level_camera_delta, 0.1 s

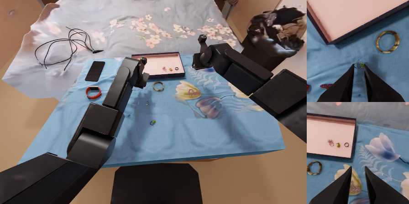R 220 443 484, -12 85 52, 98 0 22, 32. L -67 506 399, 8 98 20, 94 -1 -33, 24. Base. Camera 550, 0 86 51, 100 0 0

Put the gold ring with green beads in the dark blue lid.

R500500500500500500501 L500457554514500495495 B500500500
